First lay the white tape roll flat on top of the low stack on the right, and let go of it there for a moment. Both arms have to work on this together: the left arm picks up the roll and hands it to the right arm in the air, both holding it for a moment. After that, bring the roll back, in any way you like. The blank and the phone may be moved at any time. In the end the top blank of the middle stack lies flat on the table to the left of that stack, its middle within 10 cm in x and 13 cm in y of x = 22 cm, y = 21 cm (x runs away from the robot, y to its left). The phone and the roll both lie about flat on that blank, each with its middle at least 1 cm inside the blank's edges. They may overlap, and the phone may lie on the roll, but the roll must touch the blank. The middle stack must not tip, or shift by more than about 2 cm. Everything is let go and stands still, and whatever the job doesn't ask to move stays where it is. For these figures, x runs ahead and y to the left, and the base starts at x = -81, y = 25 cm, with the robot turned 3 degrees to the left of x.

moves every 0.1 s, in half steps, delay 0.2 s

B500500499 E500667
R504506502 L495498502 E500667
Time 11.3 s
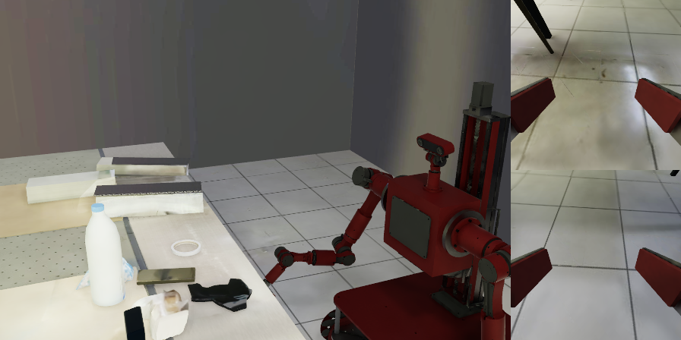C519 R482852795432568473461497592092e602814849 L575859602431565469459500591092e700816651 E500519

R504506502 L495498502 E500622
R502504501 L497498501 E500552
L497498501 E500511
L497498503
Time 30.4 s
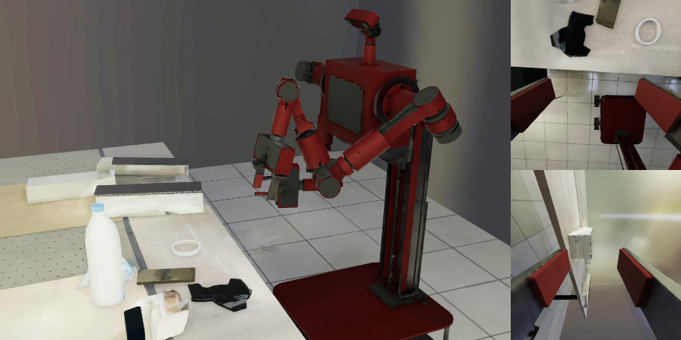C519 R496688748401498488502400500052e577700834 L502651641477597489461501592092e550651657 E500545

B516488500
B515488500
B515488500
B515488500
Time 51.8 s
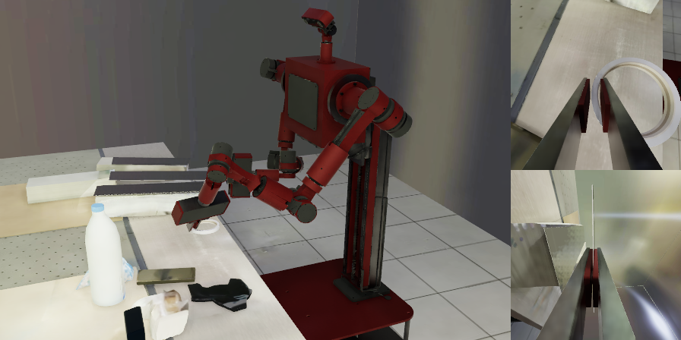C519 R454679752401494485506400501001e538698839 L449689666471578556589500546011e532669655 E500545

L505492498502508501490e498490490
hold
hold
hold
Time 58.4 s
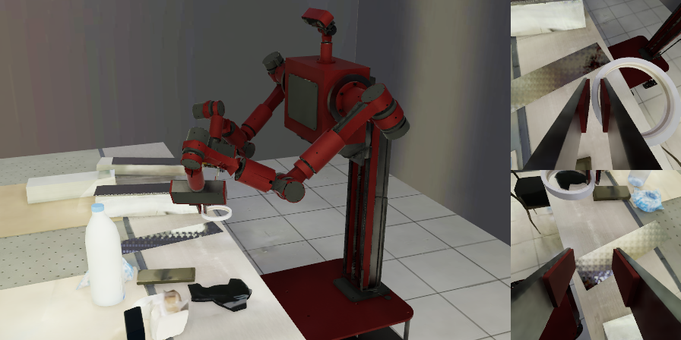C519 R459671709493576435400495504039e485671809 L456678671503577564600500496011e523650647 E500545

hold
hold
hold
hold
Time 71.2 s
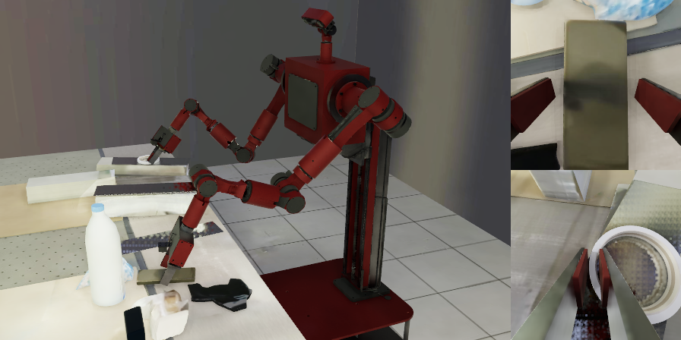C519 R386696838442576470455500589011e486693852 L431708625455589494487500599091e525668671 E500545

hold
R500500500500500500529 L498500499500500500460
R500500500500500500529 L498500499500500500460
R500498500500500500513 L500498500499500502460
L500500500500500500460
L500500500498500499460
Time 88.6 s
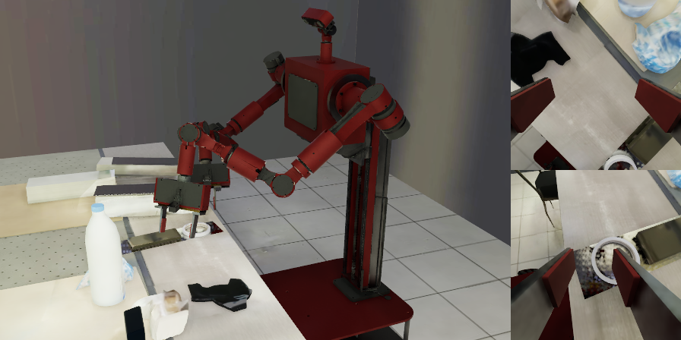C519 R458692709508576436401499487040e468672824 L440682637487594468407500538092e518651656 E500545

hold
hold
hold
hold
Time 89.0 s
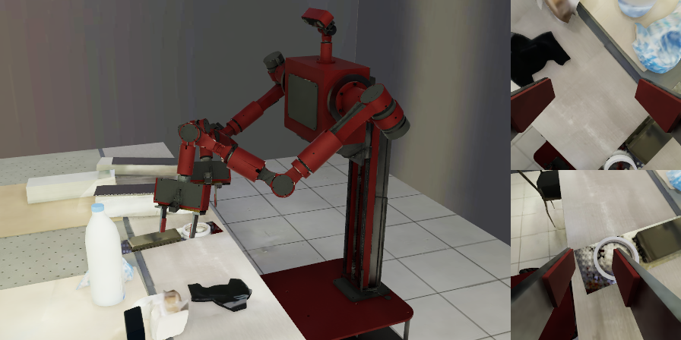C519 R458691710508577436401499487040e468672824 L440682637487594468407500538092e518651656 E500545

hold
hold
hold
hold
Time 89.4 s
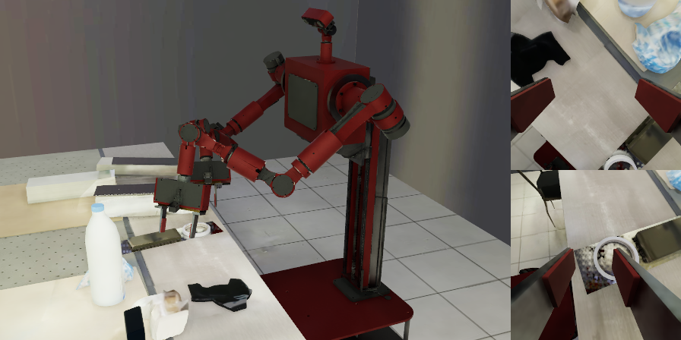C519 R458691710508576436401499487040e468672824 L440682637487594468407500538092e518651656 E500545

hold
hold
hold
hold
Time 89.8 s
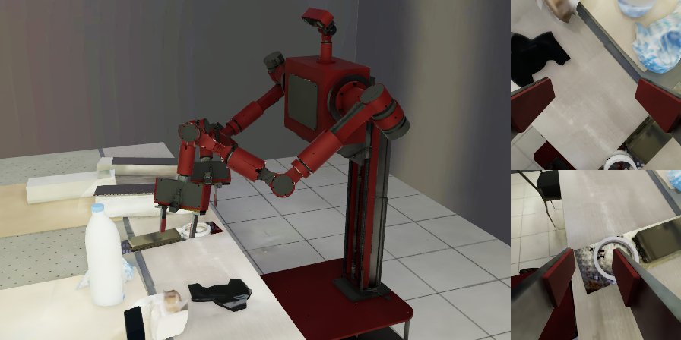C519 R458691710508576436401499487040e468672824 L440682637487594468407500538092e518651656 E500545

hold
hold
hold
hold
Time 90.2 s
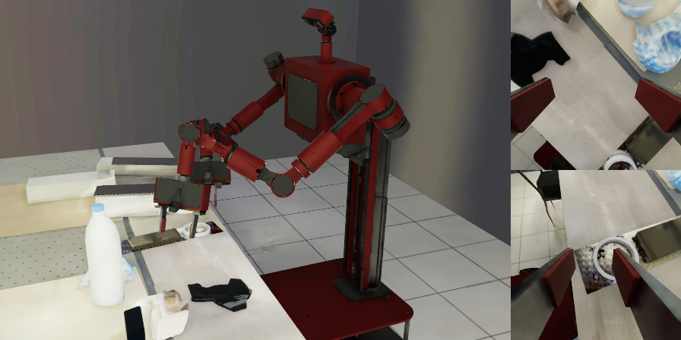C519 R458691710508576436401499487040e468672824 L440682637487594468407500538092e518651656 E500545

done
